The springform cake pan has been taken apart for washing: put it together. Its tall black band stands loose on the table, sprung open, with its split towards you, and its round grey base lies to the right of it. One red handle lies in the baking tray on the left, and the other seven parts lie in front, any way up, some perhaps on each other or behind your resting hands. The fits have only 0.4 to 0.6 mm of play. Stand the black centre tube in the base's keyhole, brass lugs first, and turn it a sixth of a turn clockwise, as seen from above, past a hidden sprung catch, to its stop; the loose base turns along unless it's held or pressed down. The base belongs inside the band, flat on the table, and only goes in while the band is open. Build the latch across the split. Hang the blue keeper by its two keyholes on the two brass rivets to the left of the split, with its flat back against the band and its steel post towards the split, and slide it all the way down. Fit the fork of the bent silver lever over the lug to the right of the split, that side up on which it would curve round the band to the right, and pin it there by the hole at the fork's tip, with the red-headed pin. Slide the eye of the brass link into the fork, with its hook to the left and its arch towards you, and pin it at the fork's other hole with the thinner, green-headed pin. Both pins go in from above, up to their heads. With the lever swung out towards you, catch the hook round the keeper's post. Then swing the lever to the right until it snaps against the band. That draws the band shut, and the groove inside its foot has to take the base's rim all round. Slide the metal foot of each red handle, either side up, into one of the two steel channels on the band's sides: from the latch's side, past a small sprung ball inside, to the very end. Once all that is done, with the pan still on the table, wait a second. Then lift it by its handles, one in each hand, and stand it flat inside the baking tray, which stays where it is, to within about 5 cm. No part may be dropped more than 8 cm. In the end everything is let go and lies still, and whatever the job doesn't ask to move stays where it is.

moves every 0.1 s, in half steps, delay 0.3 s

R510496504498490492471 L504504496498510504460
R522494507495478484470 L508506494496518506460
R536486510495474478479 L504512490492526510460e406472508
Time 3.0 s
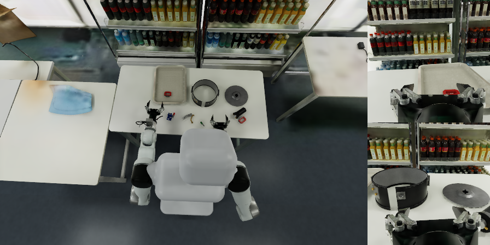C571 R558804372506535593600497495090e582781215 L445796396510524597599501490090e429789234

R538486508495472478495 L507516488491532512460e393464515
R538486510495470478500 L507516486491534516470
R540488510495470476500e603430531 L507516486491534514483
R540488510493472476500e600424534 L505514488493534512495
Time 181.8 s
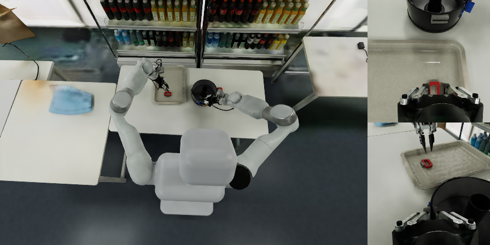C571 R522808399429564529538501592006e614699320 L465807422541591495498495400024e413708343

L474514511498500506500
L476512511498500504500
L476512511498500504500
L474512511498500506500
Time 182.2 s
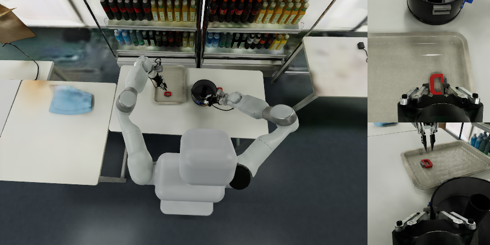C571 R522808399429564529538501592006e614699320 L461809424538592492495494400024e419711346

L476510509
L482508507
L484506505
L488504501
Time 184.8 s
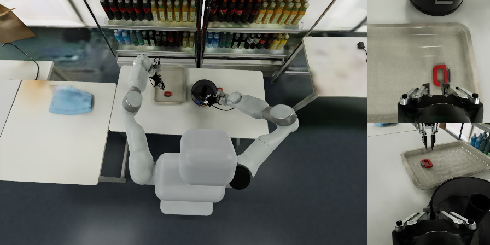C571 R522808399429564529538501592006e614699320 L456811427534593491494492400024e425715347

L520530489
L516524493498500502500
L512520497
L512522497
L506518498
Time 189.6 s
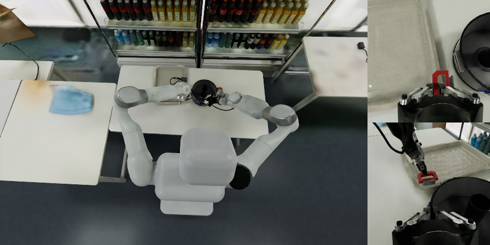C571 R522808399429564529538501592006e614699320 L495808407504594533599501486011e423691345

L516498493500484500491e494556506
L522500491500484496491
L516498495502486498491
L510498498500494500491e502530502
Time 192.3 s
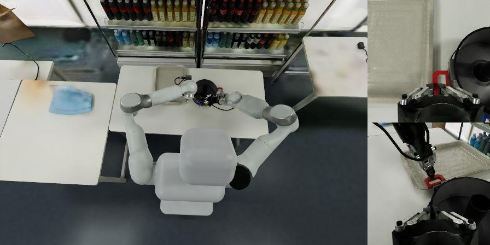C571 R522808399429564529539500592006e614699320 L502807410499594533600500502011e423715347

L499502512
L497500514
L497500514
L497500516
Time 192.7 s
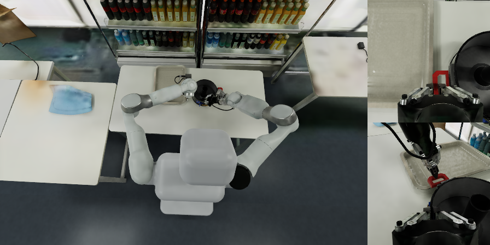C571 R522808399429564529539500592006e614699320 L502807413499594533600500502011e424717347

L497500516
L497500514
L497500514
L497500518
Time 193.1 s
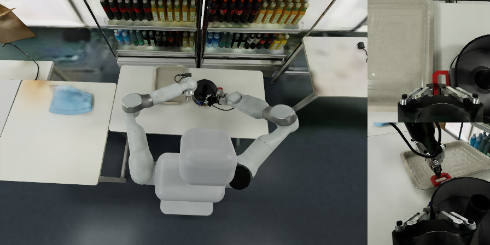C571 R522808399429564529539500592006e614699320 L501807415499594533600500502011e425718347

L497500516
L496500508e502510500
L498500504e500510498
L498500504
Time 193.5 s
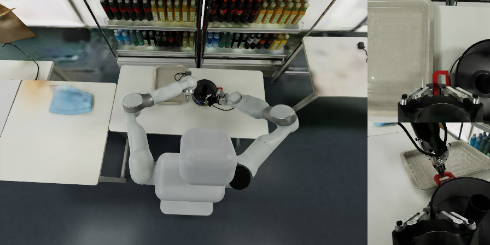C571 R522808399429564529539500592006e614699320 L501807418499594533600500502011e426718348

L496500504
L496500504
L496500504
L496500504
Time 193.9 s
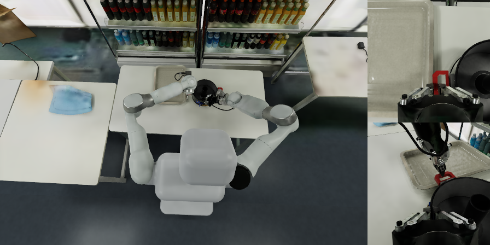C571 R522808399429564529539500592006e614699320 L501807418499594533600500502010e426719348

L496500504
R498500498500500500516 L496500504502498500514
R498500498500500500516 L496500504502498500511
R498500500500500500512 L498500504500500500508
R498494506
R498492508
R498492508 L504500498
R498492508 L504500498
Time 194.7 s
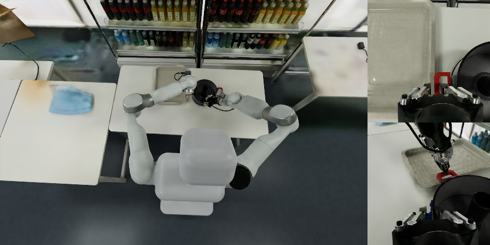C571 R522809398429565528538501592020e615699319 L500807419498594534600501503020e426719347

R504472506 L504502498512500499500
R512452503 L504502498522500499500
R528448509500516500500 L506508490522502499500
R541456514498528498500 L504506490522504501500
R543468514496532498500 L504506490512504499500
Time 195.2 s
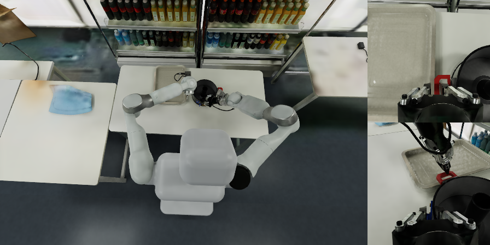C571 R523806397429565528538501592020e616698318 L501807420498592540600500504020e425719347

R543472520496534498500 L504506490
R543478518498536498500
R543478518498536498500
R541484516496534498506
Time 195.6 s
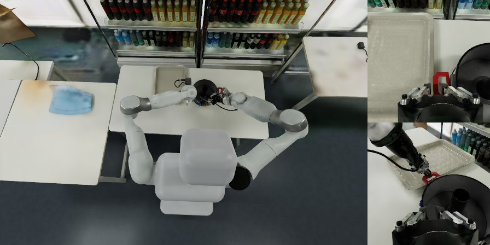C571 R532799400438567540556503583020e621694310 L501808419499586550600500502020e422721346

R543484520498534498506
R543490522498536498500
R541496520496536496500
R541500520496534496500 Le504488504
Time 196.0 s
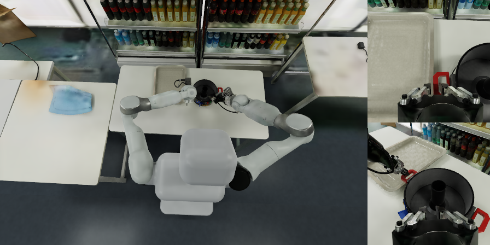C571 R542797404452570552576503565023e625693305 L501808419499586550600500502020e421721346

R541504520498534498500 Le504486504
R541512520498534498500
R539518518496534498500
R523508513498520498500
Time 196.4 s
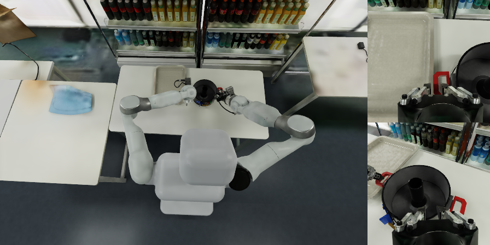C571 R552798408469573561590503543025e625693304 L501808419500586550600499502020e421720346

R521506513500516498500
R527508517500520498500
R523510515498520498500
R517504513500514498500
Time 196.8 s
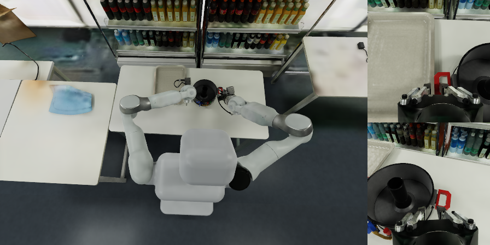C571 R560801410482575564597502524025e624694306 L501808419499586550600500502020e421719346

R513502511500512500500
R514504509500512500500
R513502511500510500500
R510502510500510500500
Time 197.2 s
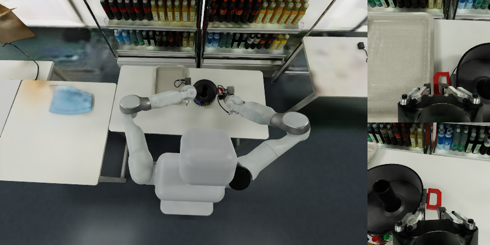C571 R564803412491576564599501513025e623695309 L501808419499586550600500502020e421719346

R513500511500512498500
R510502510500510498500
R506498510
R502498506
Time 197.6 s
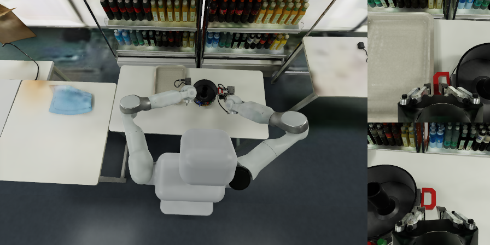C571 R567805412496577564600500505025e622696310 L501808419499586550600500502020e422719346

R500496506
R500496506
R500494506
R498494504
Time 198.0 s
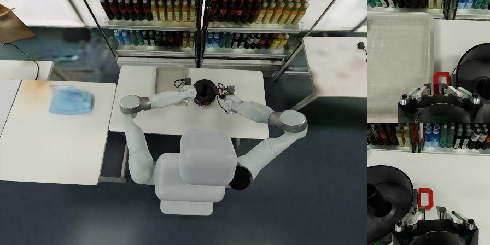C571 R568806413499577564600500503025e621696311 L501808419499586550600500502020e422719346

R498496504
R498496504
R498494506
R498494506
R498494504
R500496504
R500496506
R500494506
R500494504
R498496504
R498496504
R500496504
R500494504
R498494504
R498496504
R500496504
R500494504
R500494506
R498496504
R500496504
R500496504
R500494504
R500494506
R498496504
R500496504
R500496504
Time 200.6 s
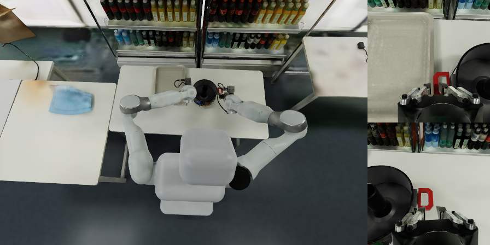C571 R568806413499577564600500502025e621696311 L501808419499586550600500502020e422719346

R500496504
R500496504
R500496504
R500496504
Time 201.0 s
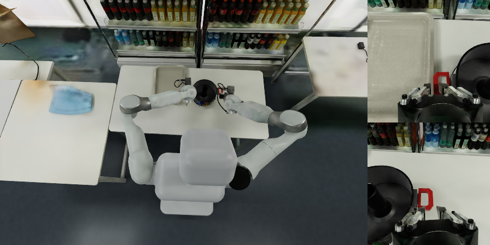C571 R568806413499577564600500502025e621696311 L501808419499586550600500502020e422719346

R501504514
R499510522
R499514520
R501508512
R500506510
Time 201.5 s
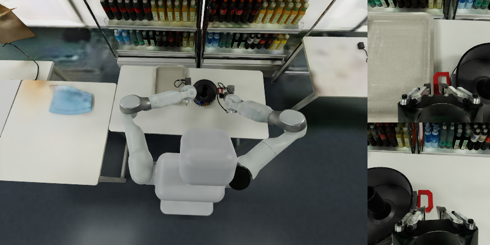C571 R568806415499577564600500502025e620696312 L501808419499586550600500502020e422719346

R498508510
R499510512
R499510512
R499508512
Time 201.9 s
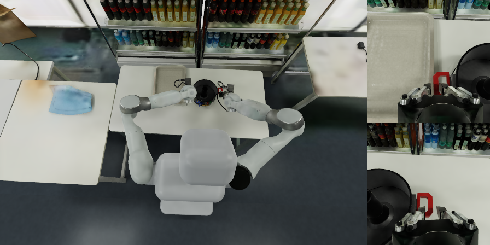C571 R568807418499577564600500502025e619697314 L501808419499586550600500502020e422719346

R498506508
R500502504500502502475
R498502502500502502475
R498502500500500500485
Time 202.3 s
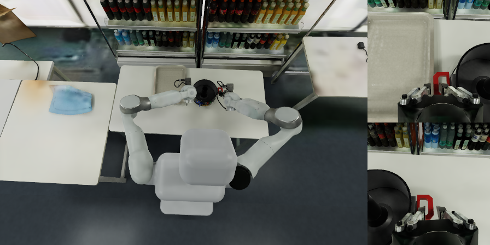C571 R568809420499577564600500502025e618698316 L501808419499586550600500502020e422719346

R500502500500500500491
R500502500500500500491
R500500500500500500491
L500500500500500500481
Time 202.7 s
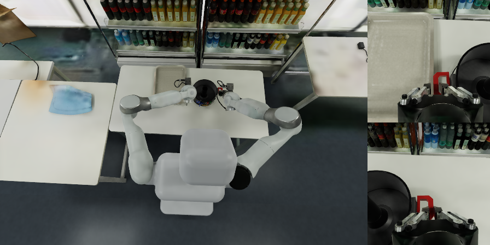C571 R568809420499577564600500501011e617698316 L501808419499586550600500502020e422719346

L500500500500500500481
L498500500500498502489
L496500500500498502491
L498502500500500500491
L498502500500500500491
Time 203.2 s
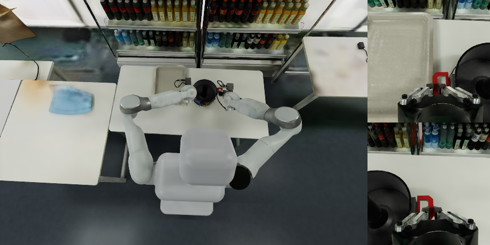C571 R568809420499577564600500501011e617698316 L501808419500586550600499502011e422719346

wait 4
R500476500 L498476500
R500452500 L498452500
R492430508 L490428508
R487414519 L485414517
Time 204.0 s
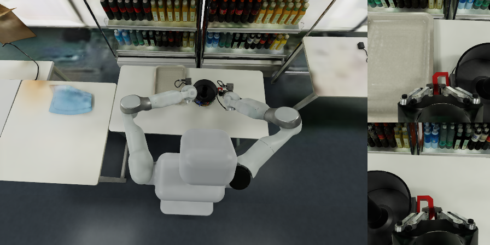C571 R568809420499577564600500501011e617698316 L501807418499587550600500502011e422718346

R461434530506498502491 L459434526
R442458537506496500491 L441460529504496500491
R437476533 L435478527502494500491
R441482535502498500491 L439482525502496500491
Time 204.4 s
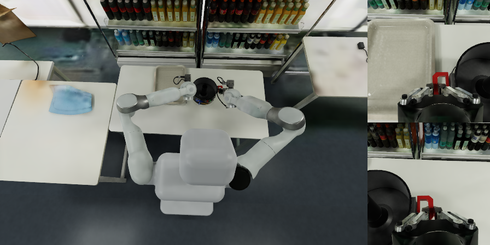C571 R566799420499578563600500502011e617693315 L499797418499587549600500501011e419714346

R438486539502498502491 L437484527502496498491
R434486539 L431488529504494498491
R434488537504496500491 L431488531504494500491
R432488539 L431488529
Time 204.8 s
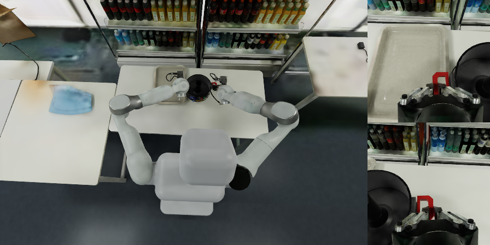C571 R554797425497578563600500504011e610692322 L487795422498587549600501504011e411711342

R434488537504498502491 L433486529502496500491
R432486539504496502491e457514532 L431486529502494498491
R434486539 L433486529504496498491
R432486539 L429486529504496500491
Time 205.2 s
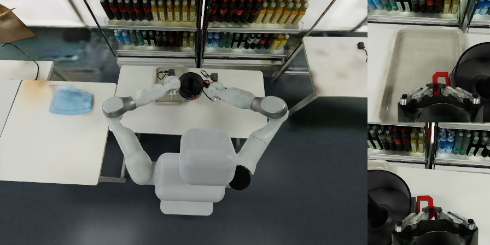C571 R540797431496578563600500507011e601693330 L473795426496587549600501506011e404711338

R432486537502498502491 L429486529502494500491
R432488539502496502491 L431486531502494500491
R434488539 L431486531504496500491
R436486537504498502491 L433486529504496500491
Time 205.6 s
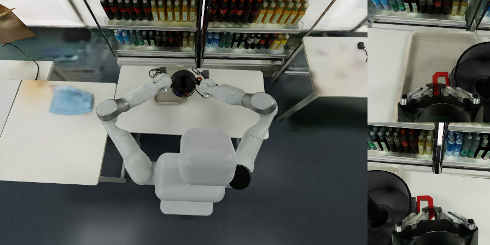C571 R526797436495578563600500509011e591696336 L460795430495587549600501509011e397710334

R441486533 L441486525
R451486530502498502491 L451486524504496498491
R461488526e474520511 L461486522
R473486521e488520507 L473486517
